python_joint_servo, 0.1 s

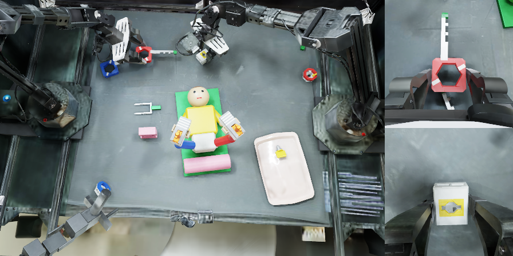R joints -33 39 -15 16 64 -79, 230 -1 16, -18 18 -97, 76 66 -2, 36. L joints 55 -1 48 -46 32 -91, 212 207 43, 1 -49 -87, -100 -5 1, 54. Camera -292 25 909, 28 0 -96, 5 -100 1
right.servo_j([-0.572, 0.674, -0.270, 0.283, 1.110, -1.380])
right.gripper.move(0.036)
left.servo_j([0.954, -0.026, 0.838, -0.803, 0.556, -1.597])
left.gripper.move(0.054)

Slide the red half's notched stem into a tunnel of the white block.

right.servo_j([-0.569, 0.610, -0.184, 0.268, 1.028, -1.202])
right.gripper.move(0.000)
left.servo_j([0.947, -0.031, 0.829, -0.797, 0.555, -1.608])
left.gripper.move(0.013)
